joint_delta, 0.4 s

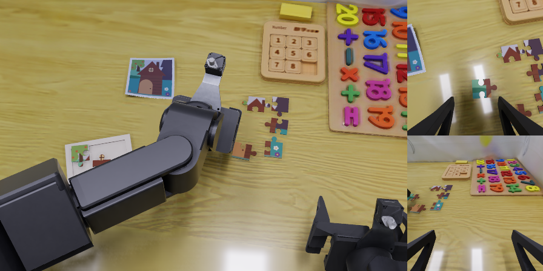R joints 13 12 7 -114 -10 -11 31, 387 -223 78, 93 1 -36, 0 -100 -3, 99. L joints 44 -8 -67 76 44 46 -55, 537 -4 37, 55 -13 -82, -21 -98 1, 56. Camera 108 -27 760, 49 4 -87, 8 -100 0

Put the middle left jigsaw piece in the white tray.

R500500500500500500500501 L509528498455503483518502
